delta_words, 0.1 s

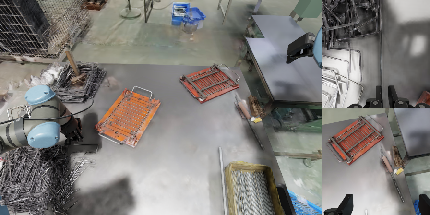R 394 283 362, 11 88 46, 97 0 -24, 88. L -380 695 339, 0 100 1, -3 -1 100, 12. Camera 768, 0 80 60, 100 0 0

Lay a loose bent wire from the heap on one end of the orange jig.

R right 0 tipaway 0 L left 26 down 41 near 2 tipaway 0 open 1
